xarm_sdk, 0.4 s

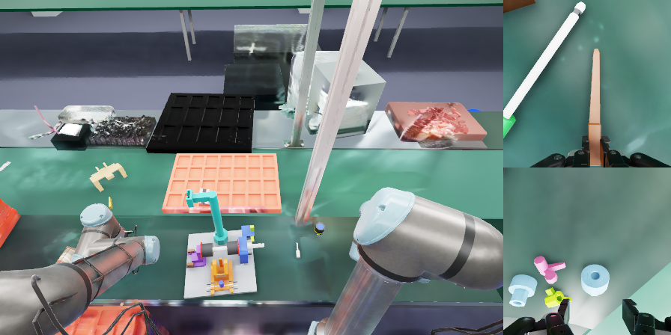R 489 -532 65, 25 -66 -71, 94 35 0, 61. L 341 482 6, 0 -1 -100, 87 -49 0, 14. Camera -59 10 974, 68 4 -73, 5 -100 0
right.set_servo_cartesian([489.0, -532.2, 65.4, 179.7, 44.6, 110.2])
right.set_gripper_position(587)
left.set_servo_cartesian([340.8, 482.1, 6.2, 180.0, 0.5, 60.5])
left.set_gripper_position(136)

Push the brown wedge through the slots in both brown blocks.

right.set_servo_cartesian([489.1, -532.3, 65.2, 179.7, 44.6, 110.2])
left.set_servo_cartesian([338.8, 478.9, 23.5, 179.9, 0.5, 60.1])
left.set_gripper_position(2)
